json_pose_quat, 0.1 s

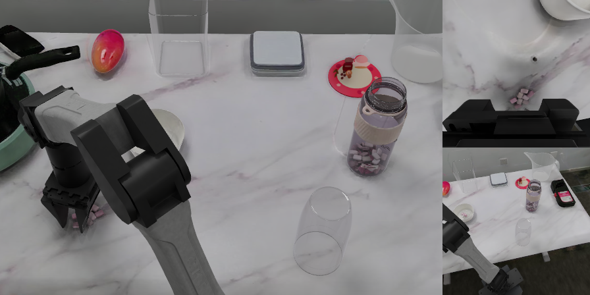R 321 176 19, -1 0 -100, -58 -82 1, 33. Camera -285 103 941, 59 -19 -79, -31 -95 0
{"arm": {"position": [0.321, 0.176, 0.019], "rotation": [0.003, 0.953, -0.303, -0.006], "gripper": 0.033}}

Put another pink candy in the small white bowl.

{"arm": {"position": [0.321, 0.177, 0.015], "rotation": [0.002, 0.952, -0.306, -0.009], "gripper": 0.034}}
